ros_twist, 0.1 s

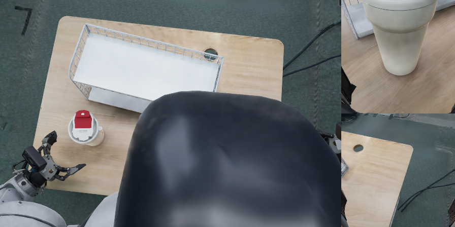R 351 -334 286, 92 28 -27, 29 -96 0, 121. L 209 343 93, 77 -63 -10, -63 -78 0, 121. Camera 113 33 1147, 22 3 -98, 12 -99 0

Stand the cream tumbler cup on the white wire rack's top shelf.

right_twist: {linear: {x: 0.000, y: 0.000, z: 0.000}, angular: {x: 0.00, y: 0.00, z: 0.00}}
right_gripper: {position: 0.121}
left_twist: {linear: {x: 0.099, y: -0.091, z: -0.035}, angular: {x: 0.00, y: 0.00, z: 0.00}}
left_gripper: {position: 0.121}
